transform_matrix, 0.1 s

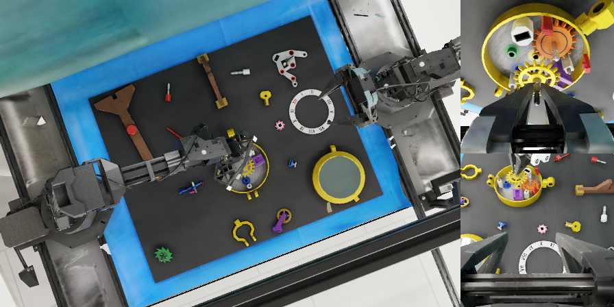R -4 -247 204, -1 82 -57, 100 2 0, 56. L -54 -6 84, -20 -18 -96, 67 -75 0, 8. Camera -108 43 1361, 7 -2 -100, -35 -94 0
right matrix: -0.013 1.000 -0.013 -0.004 0.567 0.018 0.823 -0.247 0.824 0.003 -0.567 0.204; gripper: 0.056
left matrix: 0.720 0.665 -0.198 -0.054 0.641 -0.747 -0.178 -0.006 -0.266 0.002 -0.964 0.084; gripper: 0.008

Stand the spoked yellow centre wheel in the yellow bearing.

right matrix: -0.012 1.000 -0.014 -0.004 0.568 0.018 0.823 -0.247 0.823 0.002 -0.568 0.204
left matrix: 0.738 0.646 -0.196 -0.052 0.626 -0.763 -0.158 -0.003 -0.251 -0.006 -0.968 0.061; gripper: 0.000
